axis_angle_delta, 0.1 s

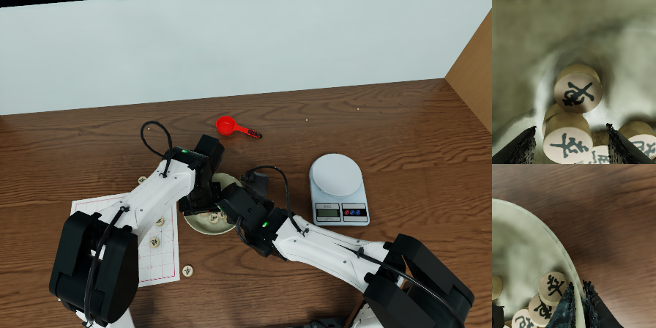R 322 -28 101, 66 9 -74, -14 -96 -24, 8. L 322 81 73, 2 1 -100, 2 -100 -1, 39. Camera 23 -15 813, 50 -3 -87, -10 -99 -2

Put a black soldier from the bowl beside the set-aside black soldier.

right position: 0.0 0.0 0.0; rotation: 0.90 0.30 -0.32 0.1; gripper: 0.0
left position: 0.2 0.3 0.0; rotation: -0.39 0.47 0.79 0.1; gripper: 3.9
